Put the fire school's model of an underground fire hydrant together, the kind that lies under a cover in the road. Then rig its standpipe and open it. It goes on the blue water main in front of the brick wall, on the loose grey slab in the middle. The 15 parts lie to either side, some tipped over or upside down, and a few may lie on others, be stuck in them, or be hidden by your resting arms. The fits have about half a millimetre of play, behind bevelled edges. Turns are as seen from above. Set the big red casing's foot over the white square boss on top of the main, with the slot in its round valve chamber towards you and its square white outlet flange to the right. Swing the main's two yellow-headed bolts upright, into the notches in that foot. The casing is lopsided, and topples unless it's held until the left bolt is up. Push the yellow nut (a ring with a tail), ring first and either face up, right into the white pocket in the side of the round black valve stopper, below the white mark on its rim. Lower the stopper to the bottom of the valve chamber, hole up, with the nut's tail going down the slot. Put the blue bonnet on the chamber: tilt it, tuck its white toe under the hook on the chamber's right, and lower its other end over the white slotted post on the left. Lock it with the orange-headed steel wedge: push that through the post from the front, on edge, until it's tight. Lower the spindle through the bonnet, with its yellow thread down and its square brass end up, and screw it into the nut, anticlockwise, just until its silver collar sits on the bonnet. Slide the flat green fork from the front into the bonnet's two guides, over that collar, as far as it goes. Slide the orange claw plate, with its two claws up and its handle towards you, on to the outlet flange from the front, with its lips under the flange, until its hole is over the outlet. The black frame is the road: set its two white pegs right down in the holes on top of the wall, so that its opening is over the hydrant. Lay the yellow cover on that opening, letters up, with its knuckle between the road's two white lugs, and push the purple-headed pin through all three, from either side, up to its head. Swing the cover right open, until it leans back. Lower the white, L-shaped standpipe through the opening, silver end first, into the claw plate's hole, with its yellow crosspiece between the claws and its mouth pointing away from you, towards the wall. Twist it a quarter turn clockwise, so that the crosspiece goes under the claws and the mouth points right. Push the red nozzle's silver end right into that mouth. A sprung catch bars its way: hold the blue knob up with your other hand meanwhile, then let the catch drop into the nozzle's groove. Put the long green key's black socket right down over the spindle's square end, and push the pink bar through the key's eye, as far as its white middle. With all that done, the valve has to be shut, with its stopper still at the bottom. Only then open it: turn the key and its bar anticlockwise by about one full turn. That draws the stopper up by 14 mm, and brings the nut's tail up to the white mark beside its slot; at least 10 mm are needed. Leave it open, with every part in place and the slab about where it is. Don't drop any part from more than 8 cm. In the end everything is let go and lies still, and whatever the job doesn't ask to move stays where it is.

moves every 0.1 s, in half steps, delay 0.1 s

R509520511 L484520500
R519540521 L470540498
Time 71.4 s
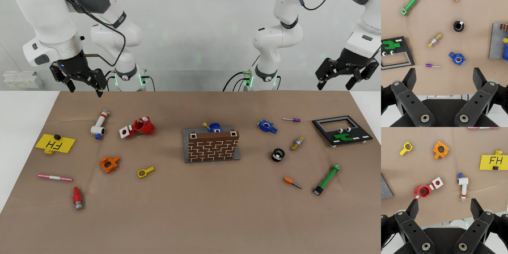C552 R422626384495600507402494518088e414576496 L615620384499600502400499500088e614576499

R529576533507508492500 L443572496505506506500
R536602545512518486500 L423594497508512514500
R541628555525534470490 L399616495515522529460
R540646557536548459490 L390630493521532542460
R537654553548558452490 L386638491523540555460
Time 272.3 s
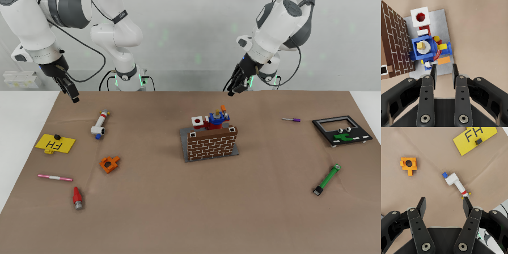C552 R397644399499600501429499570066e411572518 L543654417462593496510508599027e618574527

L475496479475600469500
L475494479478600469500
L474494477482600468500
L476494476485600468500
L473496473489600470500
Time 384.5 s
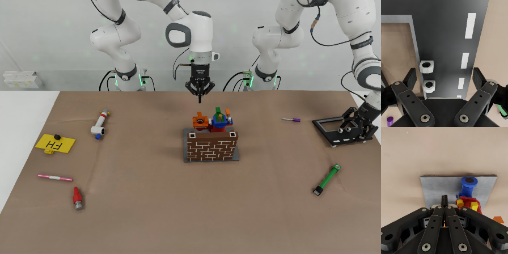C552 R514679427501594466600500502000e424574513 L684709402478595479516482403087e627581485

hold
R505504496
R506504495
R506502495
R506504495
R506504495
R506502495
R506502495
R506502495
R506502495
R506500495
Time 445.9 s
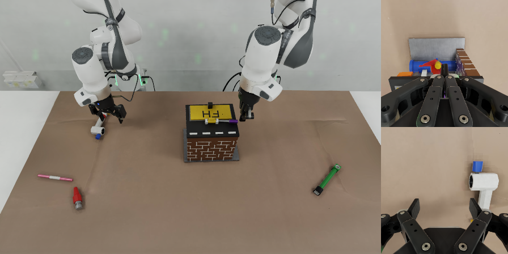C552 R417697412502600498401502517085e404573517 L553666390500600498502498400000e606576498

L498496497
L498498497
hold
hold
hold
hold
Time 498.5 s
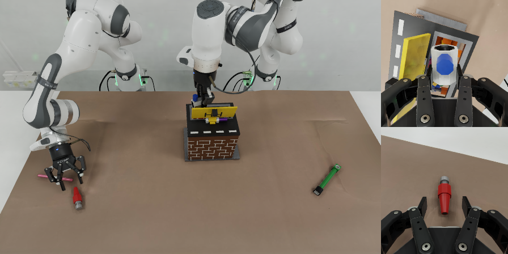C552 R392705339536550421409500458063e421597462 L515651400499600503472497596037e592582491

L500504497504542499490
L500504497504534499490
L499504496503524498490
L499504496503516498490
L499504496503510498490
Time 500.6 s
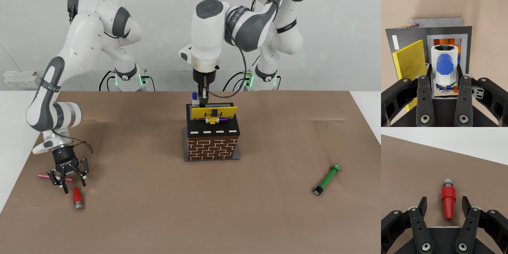C552 R395707336537550422410500457063e422599460 L514651401499600503499497600037e592582491

R502528458 L501504494
R500524462 L501504494
R497520467 L501504494
R495518471 L501504494
R495516474 L501504494
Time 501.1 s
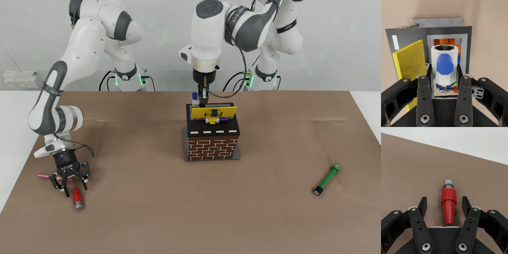C552 R396709334537550422410499457063e423601458 L514651401499600503499497600037e592582491

R495514474 L501504494
R495514478 L501504494
R495512484502502499460 L501504494
R495508491502502499460 L501504494
R498502497502502499460 L501504494
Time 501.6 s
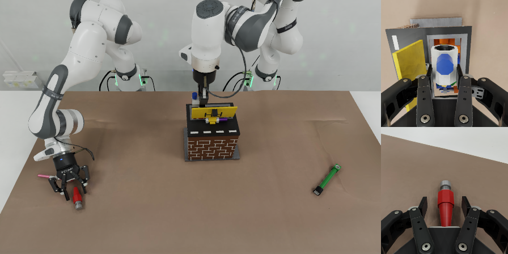C552 R396711331536550421409500458054e424603456 L514651401499600503499497600037e592582491

R500496500500500500460 L499504496
R501494502500500500470 L501504494
R502494503500500500472 L501504494
R502494503500500500472 L501504494
R502494503500500500472 L501504494
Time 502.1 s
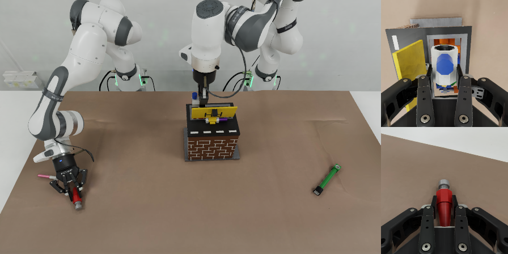C552 R395711330536551421409500459029e423604455 L514651401499600503499497600037e592582491

R502494503 L501504494
R502494503 L501504494
R502494503 L501504494
R502494503 L501504494
R502494503 L501504494
R504496505 L501504494
R504498505 L501504494
R504500505 L499504496
R502502506 L499504496
R502502506 L501504494
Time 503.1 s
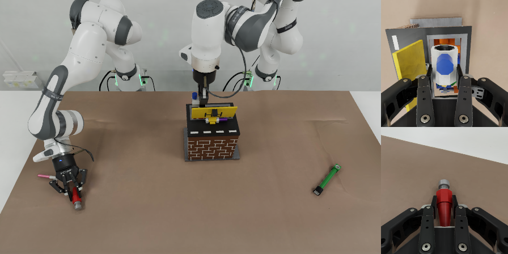C552 R395711330536550421409500459029e423604456 L514651401499600503500497600037e592582491

R501502507 L501504494
R501502507 L501504494
R499502506 L501504494
L499504496
L501504494
L501504494
L501504494
L501504494
L501504494
L499504496
L500502497502500499490
L500500500500498500490
L500500500500498500514
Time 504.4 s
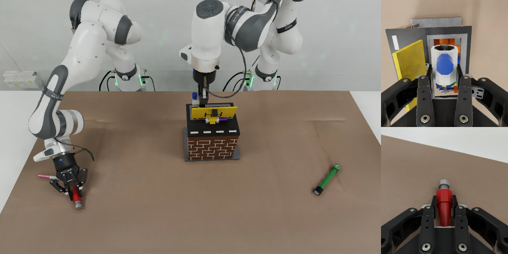C552 R395711330535550421409500459029e423604456 L514651401499600503500497600037e592582491

L500500500500498500513
L500500500500498500513
L502500499500498500507
L501496494
L501494494
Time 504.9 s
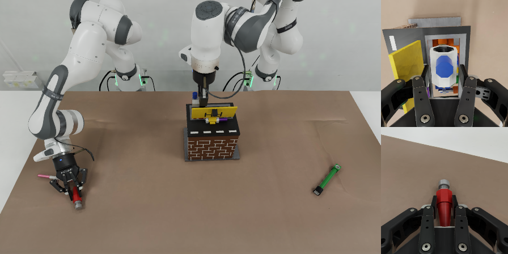C552 R395711330536550421409500459029e423604456 L515652401499600503500497600050e592582491

L501494494
L499494496
L499494498
L497494500
L497494500
R502474499 L497470500
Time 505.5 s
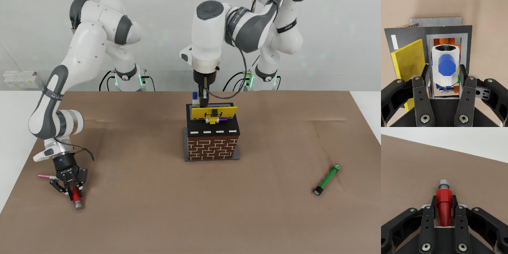C552 R395711330536551421409500459029e423603456 L515652401499600503499497600050e592581491

R502450499 L499446498
R508408504 L500430500500498513500
R516378510500500497490 L501424502501498524500
R544364539507492492490 L499444508502498554486
R569362565513484487490 L494464512503500582486
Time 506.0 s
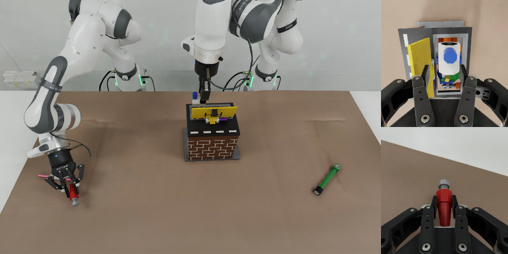C552 R397699330538551423410499456029e423598461 L514642399492600500498500600049e595580493

R593376592522474483490 L501486514504500589488
R608390608525466480490 L516500520503500584500
R619404618529458475490 L517504525503498572500
R623414620532454472490 L509504524502498560500
R620424619534452473490 L501500520502498547500
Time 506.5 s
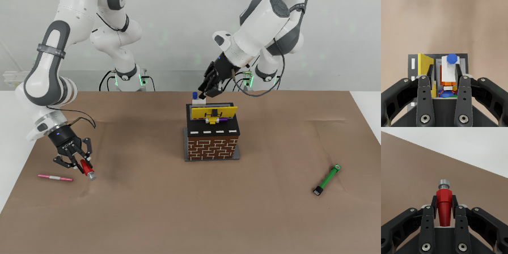C552 R416678347559557443424516437029e418583479 L513637398445584501499498600036e607575502

R619428615536450474490 L496494514501500540500
R621432611537448476490 L496492508500500528500
R622434605540448476490 L498494507499500518500
R623436597539448479490 L499494506500500513500
R624436588538448480490 L498492507500500510500
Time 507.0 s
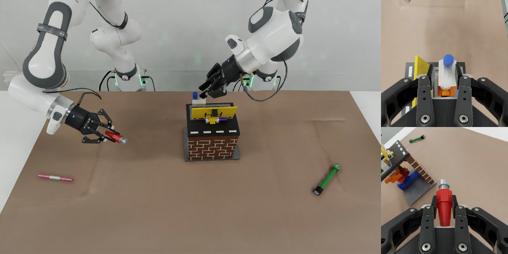C552 R440665373584552485457546422029e414579487 L513637399432573501499497600036e610575505

R629442582535450483490 L498492507500500510500
R629448576533452487490 L498494507500500510500
R632458567530456489490 L499496506499500508500
R638462559527460492490 L499498506
R634474537520470497490 L498498504
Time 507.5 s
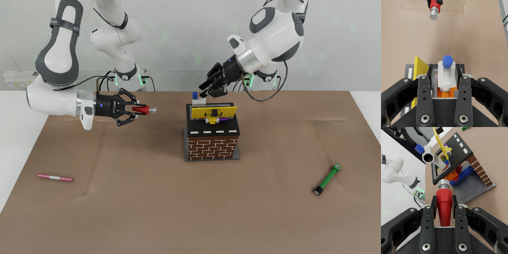C552 R465652394589538525492567426029e416579486 L513637399430571501499497600036e611574506

R630482519514480499490 L495498504
R613490497507490499490 L496498501
R600494485 L496500498
R583496470
R573498463502508499490
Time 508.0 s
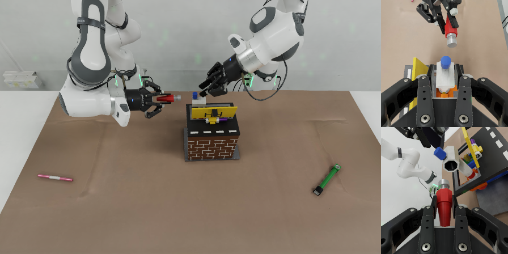C552 R486649404584536541503572431029e421580486 L513636400429570501499498600036e611574507

R552498459502510496490
R538496457502510496490
R526496459502508496490
R523498459500508497490
R522498460500508497490
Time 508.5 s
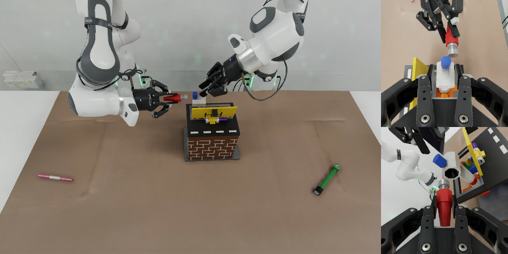C552 R491649404584536541503572431029e422580485 L513636400429570501499498600036e611574507

R522498460500508497490
R518500465502506499490
R513502477
R506502485
R501498494
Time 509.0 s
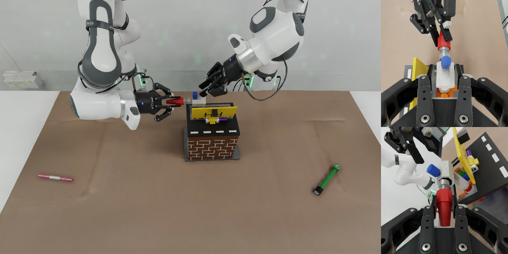C552 R494649399585535538501573431029e424582483 L513636400429570501499498600036e611574507

R497496500
R495494504
R497494505
R498494507
R501494507
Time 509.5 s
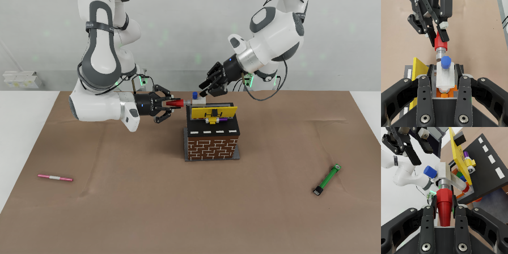C552 R494650398586535538501572431029e424582482 L513636400429570501499498600036e611574507

R501494507
R499496511 L492506499
R497496512 L486512501499500498500
R497498515 L480516503496500498500
R496500518 L475520507
R496504521500500497490 L476522509
R495506522 L479522509
R495506522 L482522506
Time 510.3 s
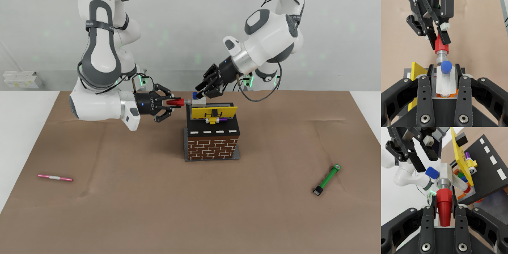C552 R494649399586535538501572431029e424582483 L509639400429571500499499600036e610574506

R495504519 L484522505
R495504517 L489516506
R497504515 L493510508
R497504515 L498506507
R497504512 L498502507
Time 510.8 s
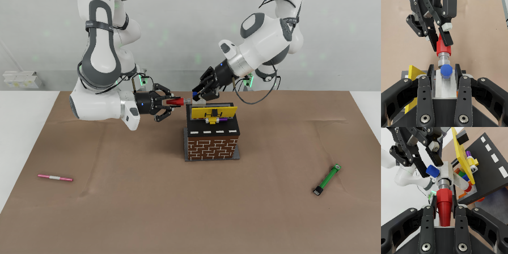C552 R494649400586534538501573432029e423582483 L507642400430571500498499600036e609575504

R497502510 L499502506
R498502504 L499502506
L501504507497500500464
R500504497 L502502506497500500464
R502504496 L502502506500500500467
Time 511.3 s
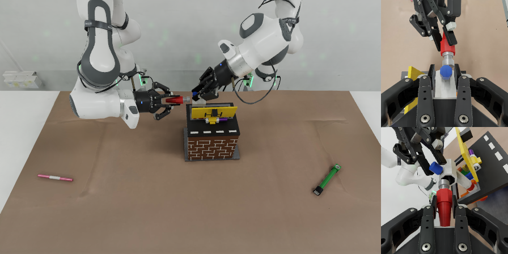C552 R494649401586533538502573431029e423581484 L506642400430571499499500600026e608575504

R503504498 L504498505500500500481
L505498506500500500482
L505498506500500500482
L505498506
L507498505
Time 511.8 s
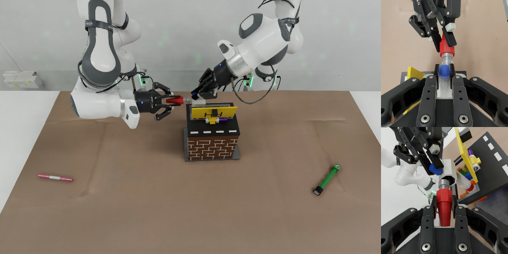C552 R494649401586534538502572431029e423581485 L506642400430571499499500600018e608575504

L505498503
L505498503
L502498503
hold
hold
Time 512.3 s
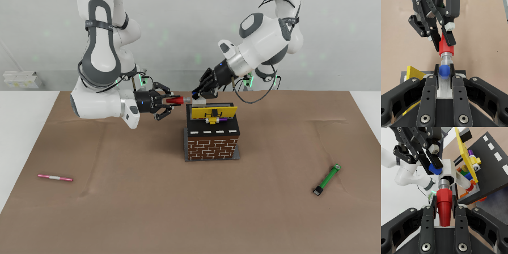C552 R494649401586534538502572431029e423581485 L507642401430571499499500600018e609575505

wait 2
L500494500
L500490500
L499486498
L499482498
L499482498
L499484498
L498486497
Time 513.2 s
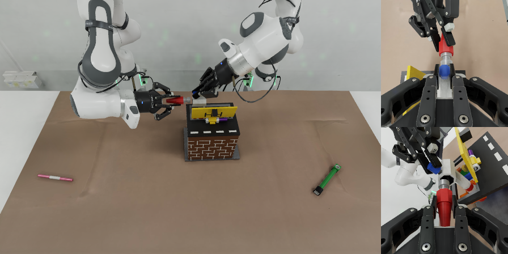C552 R494649401586534538502572431029e423581485 L507641401429571499499501600018e609575505

L498488497
L498490497
L498492497
L498494497
L498496497
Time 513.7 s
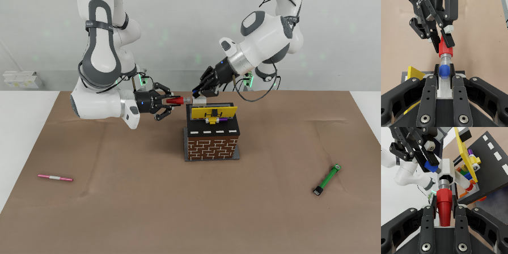C552 R494650401586534538502572431029e423581484 L507640401429570499499501600018e609575506

L498498497
L498502497
L498502497
L498502497
L498502497
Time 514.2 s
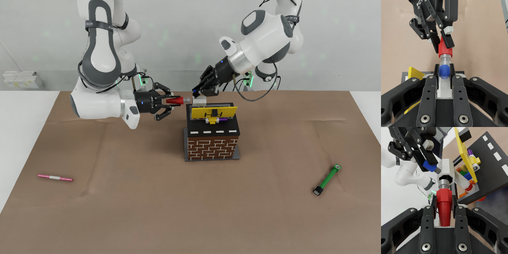C552 R494650401586534538502572431029e423581484 L507639401429571499499500600018e609575506

L498502497
L498502497
R501500502 L498502497
R504498499501500504490 L498502497
R507498499 L498502497
R510500500 L498502497
R510500500 L498502497
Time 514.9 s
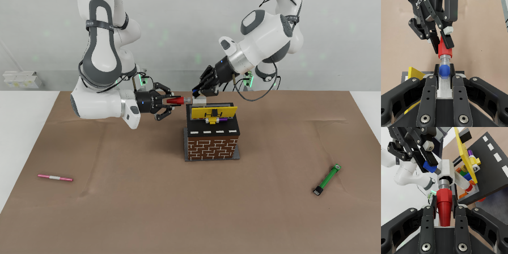C552 R495649401586534538502572431029e423581484 L507640401430571499498500600018e609575505

R510502500
R512502498
R512502498
R512500498
R514500499
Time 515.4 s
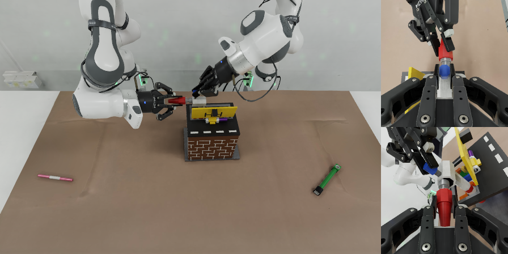C552 R496650401586535538502572430029e423581484 L507640401430571499498500600018e609575505

R516500498
R517500499
R517500499
R517500499
R517500499
R517500499
R516500500
R516500500
R516500500
R516500500
R516500500
R513502497
R512502493
R511504491
R513504490
R513504490
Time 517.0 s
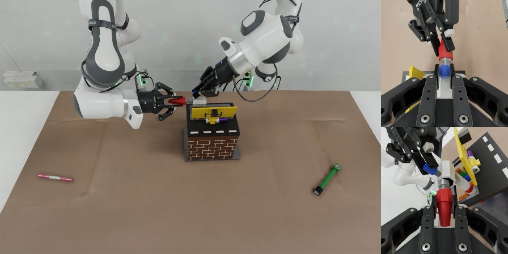C552 R496650401585535538501572431029e424581484 L507640400430571499498500600018e609575505

R514502492
R515498493
R513492494
R512490496 L504500499
R510492497 L506500498
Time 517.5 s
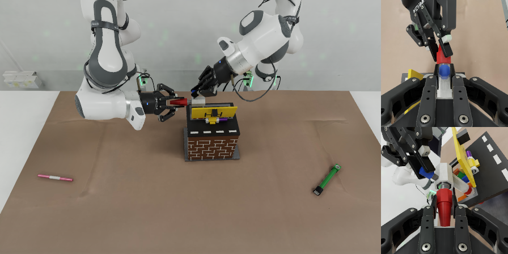C552 R498651400585536539501572431029e425582483 L506640401430571499499500600018e609575505

R509492498 L506500498
R509494498 L506500498
R510494500 L506500498
R510494500 L506500498
R507494499 L506500498
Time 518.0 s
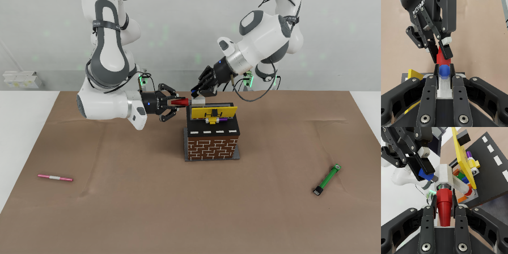C552 R499651400585537539501572430029e425582483 L506640401430571499499500600018e609575505

R507492499 L506500498
R506494501 L504500499
R506494501 L504500499
R506494501 L504500499
R504494502 L504500499
R504492502
R501492502
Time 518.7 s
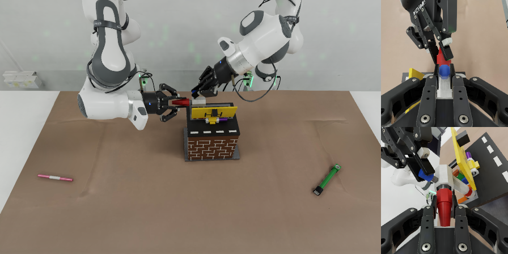C552 R500651400585537538500572431029e425582483 L506640400430571499498500600018e609575505

R498494501
R498494501
R497494502
R497496502
R497496502
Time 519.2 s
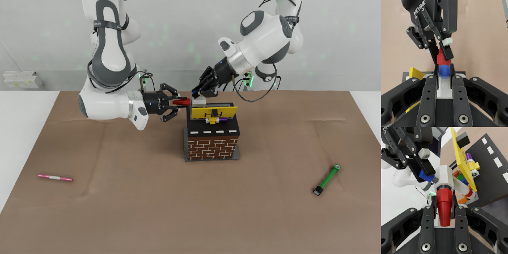C552 R500650400585536538500573431029e425582483 L507640400430571499498500600018e609575505

R497496502
R497496502
R498496504
R498496504 L498498504
R500496503
R500496503
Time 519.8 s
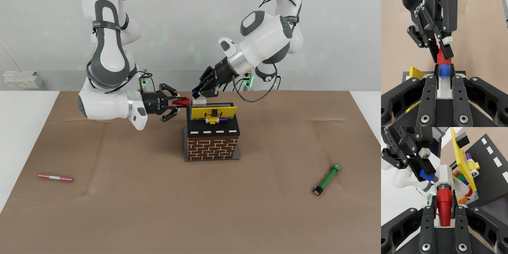C552 R500650400586536538500573432029e425582483 L507640400430571499499500600018e609575505

R500496503
R506496501
R510496500
R516496500
R520494499
R523494500
R524494499
R523494500
R524494501
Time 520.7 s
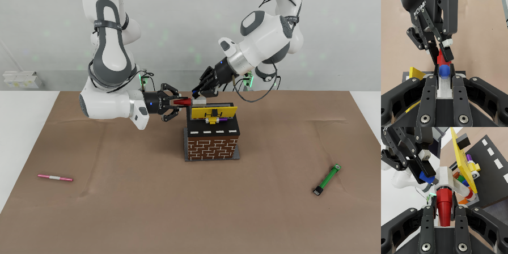C552 R501650400586536537500572431029e425582484 L507640400430571499499500600018e609575505

R522496503
R522496503
R521496501
R520496499
R518496501
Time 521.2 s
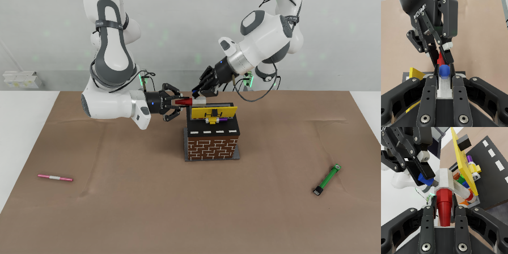C552 R502650400586536537500572431029e425582484 L507640400430571499499500600018e609575505

R518496501
R518496501
R518496501
R517498499
R517498499
R516498498
R516498498
R516498498
R516498498 L497504500
R516498498 L497510500
R516498498 L497512500
R516498498 L497516500
R514498499 L496512501
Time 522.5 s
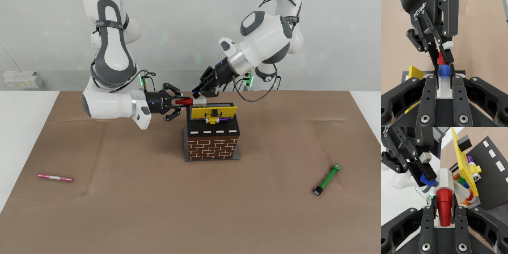C552 R503650400586536537500572431029e425582484 L507641400430571499498500600018e609575505

R514498499 L496510501
R514498499 L496508501
R514498499 L496506501
R514498499 L496506501
R514498499 L496506501
R514498499 L496504501
R514498499 L496504501
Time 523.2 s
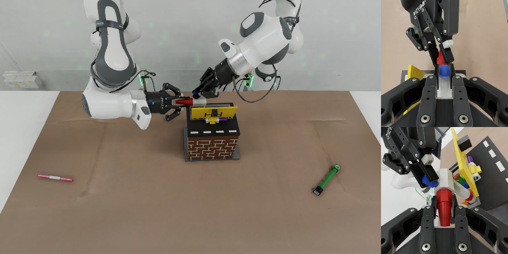C552 R503650400586535537500572431029e425582484 L507641401430571498498500600018e609575505

R514498499 L496504501
R514498499 L496504501
R509500498 L497502500
R500502497 L499500498
L499500498500500500520
L499500498500500500520
L499500498500500500520
L503502498499500498511
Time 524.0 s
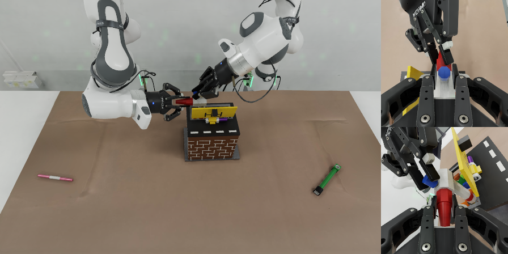C552 R503650400586535538500572431029e425582484 L506641401429570498498500600033e609575505

R499502496 L509504493
R499502496 L512504493
R499502496 L511504494
R499502496 L509504495
R499502496 L508504497
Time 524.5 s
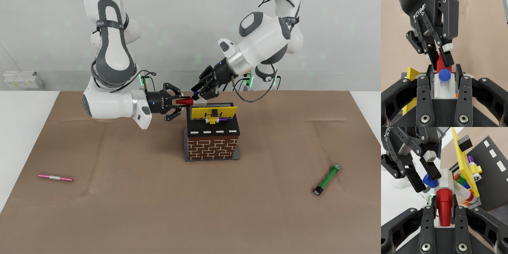C552 R503650400586535538500572431029e425582484 L506641401429570498497500600038e609575505

R499502496 L504504499
R499500496 L503504500
L502504503500502497462
L502504503500502497462
L502504503500502497464
